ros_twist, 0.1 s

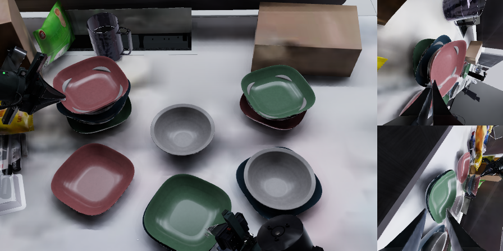R 252 -46 56, 54 58 -61, 44 42 79, 40. L 546 262 100, 35 -63 -69, 35 -60 72, 3. Camera 7 0 708, 60 0 -80, -3 -100 -2

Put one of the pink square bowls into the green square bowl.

right_twist: {linear: {x: 0.000, y: 0.000, z: 0.000}, angular: {x: 0.00, y: 0.00, z: 0.00}}
right_gripper: {position: 0.040}
left_twist: {linear: {x: 0.006, y: 0.001, z: 0.011}, angular: {x: 0.00, y: 0.00, z: 0.00}}
left_gripper: {position: 0.000}
